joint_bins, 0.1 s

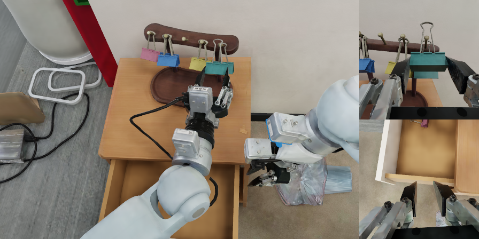R joints 52 61 -90 66 59 -18 -71, 578 -66 537, -3 47 -88, 100 8 0, 25. L joints -4 -66 36 -81 -70 8 -41, 799 3 632, 98 -20 -4, -19 -98 9, 50. Camera 301 -27 1285, 49 14 -86, 5 -99 -13

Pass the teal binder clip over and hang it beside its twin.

128 128 128 128 128 128 128 66 126 125 127 133 128 129 130 90
